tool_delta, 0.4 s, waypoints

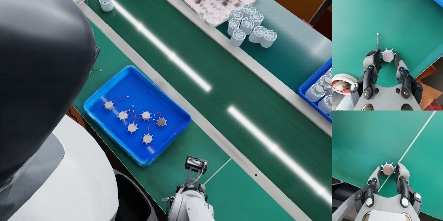R 89 955 94, 11 93 34, 96 0 -30, 39. L -329 955 561, 34 94 -9, -29 2 -96, 37. Camera 967, 0 93 37, 100 0 0

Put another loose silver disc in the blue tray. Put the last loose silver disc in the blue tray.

R523489477500501500461 L500501500500500500463
